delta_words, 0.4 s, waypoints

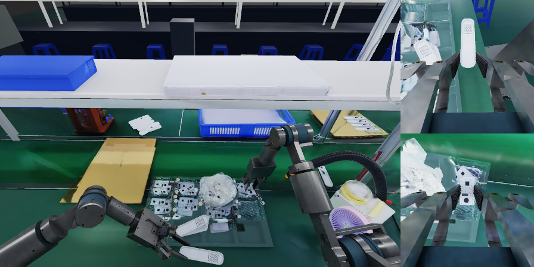R 218 698 497, -1 98 22, 100 -1 9, 29. L -52 722 255, 64 76 -10, -15 0 -99, 35. Base. Camera 797, 0 63 78, 100 0 0

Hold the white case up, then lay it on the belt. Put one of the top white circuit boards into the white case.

R up 3 near 7 tipaway 1 ccw 3 close 11 L right 8 up 4 away 13 cw 1 close 20 B500500500
